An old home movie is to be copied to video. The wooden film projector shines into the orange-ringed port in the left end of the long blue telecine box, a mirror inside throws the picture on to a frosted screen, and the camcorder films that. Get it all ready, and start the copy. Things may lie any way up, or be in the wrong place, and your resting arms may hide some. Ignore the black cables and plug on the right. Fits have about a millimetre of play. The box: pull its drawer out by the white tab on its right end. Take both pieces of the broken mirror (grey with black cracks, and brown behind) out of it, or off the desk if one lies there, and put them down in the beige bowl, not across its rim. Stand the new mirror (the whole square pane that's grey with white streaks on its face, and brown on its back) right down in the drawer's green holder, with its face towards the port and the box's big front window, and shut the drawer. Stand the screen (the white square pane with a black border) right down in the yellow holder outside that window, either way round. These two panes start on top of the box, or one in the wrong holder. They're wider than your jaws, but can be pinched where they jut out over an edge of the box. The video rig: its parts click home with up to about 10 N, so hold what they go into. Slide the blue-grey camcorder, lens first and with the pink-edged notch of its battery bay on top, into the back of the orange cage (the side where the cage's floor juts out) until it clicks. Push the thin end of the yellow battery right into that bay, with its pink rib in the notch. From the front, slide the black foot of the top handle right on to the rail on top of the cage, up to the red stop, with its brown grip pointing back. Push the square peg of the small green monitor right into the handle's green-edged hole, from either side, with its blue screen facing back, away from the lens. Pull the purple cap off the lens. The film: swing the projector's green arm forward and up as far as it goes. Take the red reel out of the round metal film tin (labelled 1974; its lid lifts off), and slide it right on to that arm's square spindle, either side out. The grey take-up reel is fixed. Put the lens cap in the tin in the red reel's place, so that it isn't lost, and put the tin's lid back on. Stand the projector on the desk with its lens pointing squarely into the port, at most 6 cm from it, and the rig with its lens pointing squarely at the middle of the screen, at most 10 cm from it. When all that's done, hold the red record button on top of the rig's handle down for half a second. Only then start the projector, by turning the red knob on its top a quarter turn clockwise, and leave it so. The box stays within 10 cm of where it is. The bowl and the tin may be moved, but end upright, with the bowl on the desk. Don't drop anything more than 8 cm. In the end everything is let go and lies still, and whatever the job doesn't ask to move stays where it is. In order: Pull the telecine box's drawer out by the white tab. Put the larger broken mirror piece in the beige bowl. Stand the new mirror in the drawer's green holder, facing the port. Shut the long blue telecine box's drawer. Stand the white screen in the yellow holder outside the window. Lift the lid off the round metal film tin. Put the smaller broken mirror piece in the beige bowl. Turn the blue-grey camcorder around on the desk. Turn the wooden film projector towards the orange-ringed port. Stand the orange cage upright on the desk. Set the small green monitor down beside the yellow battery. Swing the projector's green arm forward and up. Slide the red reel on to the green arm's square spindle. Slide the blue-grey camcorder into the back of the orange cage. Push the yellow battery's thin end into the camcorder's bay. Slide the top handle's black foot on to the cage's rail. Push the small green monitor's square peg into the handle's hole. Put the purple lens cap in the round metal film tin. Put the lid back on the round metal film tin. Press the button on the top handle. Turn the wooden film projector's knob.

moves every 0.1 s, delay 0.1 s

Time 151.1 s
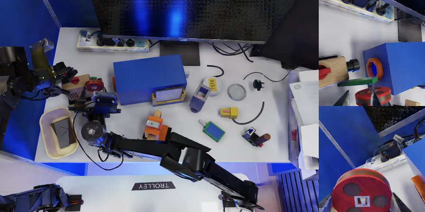C568 R449678338483503598585551513061 L439663346545571554585447498021

L511515504478509497493
L511515503478509497492
L511514503478508497495
L512514501478508497490
L513515500479508497493
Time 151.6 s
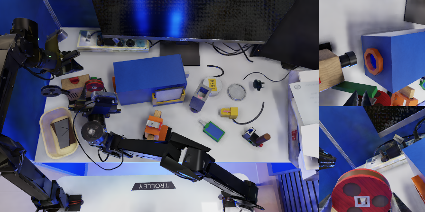C568 R449678338483503598585551513061 L443670353553581524583444505003

L513516496485505497500
L513515493492502498500
L511510493496501498500
L510507495
L507502492
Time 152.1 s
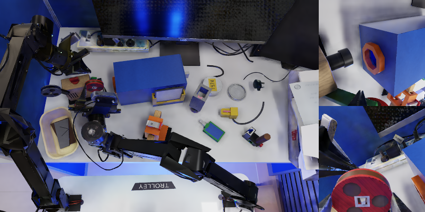C568 R449678338483503598585551513061 L448677354556582509582443508000

L505500489
L505497488499501499500
L505497489499503499500
L505498488498505499500
L505499487498507499500
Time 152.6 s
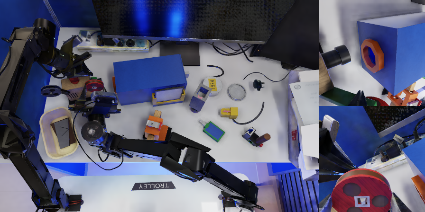C568 R449678338483503598585551513061 L449678352557582508582443506000

L505499486498506499500
L505498487498505499500
L504498486497504499500
L505498484497504499500
L505498485496503499500
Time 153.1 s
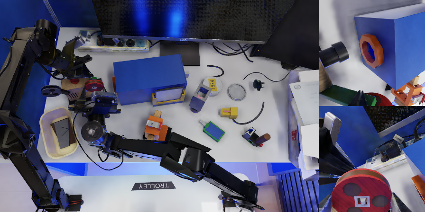C568 R449678338483503598585551513061 L450678350557582506582443500000

L504499487496502499500
L503499493496501499500
L503498499496501499500
L500495499496501499500
L496492497496501499500
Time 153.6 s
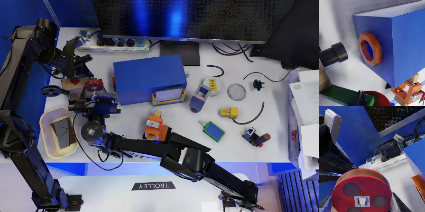C568 R449678338483503598585550513061 L451677350557582505582443499000

L489481494496501499500
L482474493496500499500
L488482491496500499500
L498494490496501499500
L503501492496501499500
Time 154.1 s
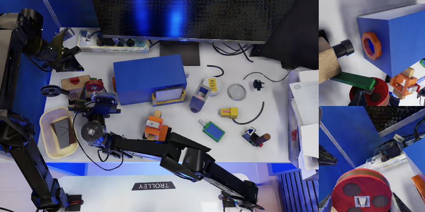C568 R449678338483503598585550513061 L444669351556582505583444499000

L503501493497501499500
L503500494497501499500
L503500494497501499500
L502500495
L501500497
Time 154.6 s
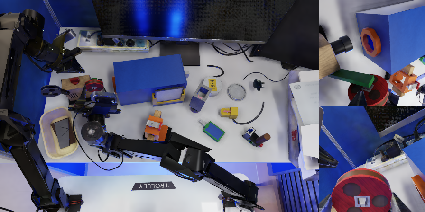C568 R449678338483503598585550513061 L445670350557582502582443499000

hold
hold
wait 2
L494505508500497507514
L488510517500494514510
L482515522500492520515
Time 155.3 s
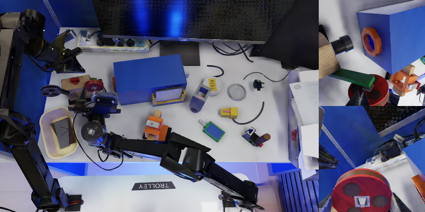C568 R449678338483503598585550513061 L444670350554584502584446501007

L480516523500491522509
L480516524501490522515
L480516524501490522511
L478516524501490522518
L478516523500490522513
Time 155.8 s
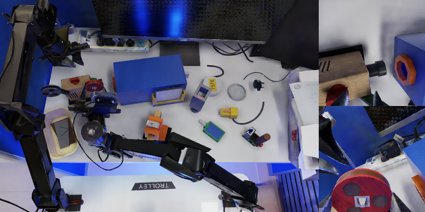C568 R449678338483503598585550513061 L437678361524597507596475511031

L481524516498492518518
L485533510495494514513
L488533509496495510507
L492534506495496506511
L494535502495497503510
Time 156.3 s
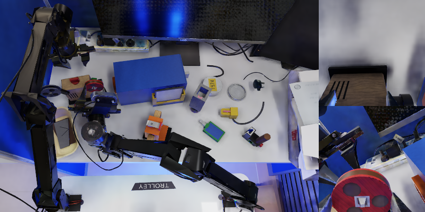C568 R449678338483503598585550513061 L431691366504600500598496519054

L496538500494498502505
L497536499493499501500
L497533497492499500500
L497520497495499500500
L497515496496499500500
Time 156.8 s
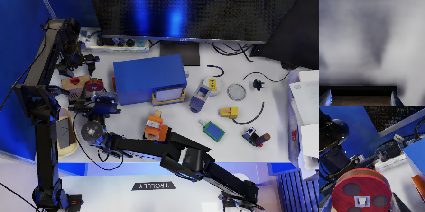C568 R449678338483503598585550513061 L431708364504599488598498521061

L498516496495499500500
L497514497496500501500
L497511495497500502500
L497508494
L498505494500500501500
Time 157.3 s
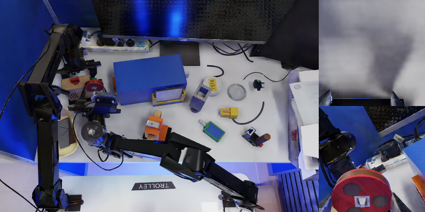C568 R449678338483503598585550513061 L432715362506598482598498521061

L499503492498499501500
L500503490496500501500
L501503489496501501500
L500503490496501501500
L501503491496502501500
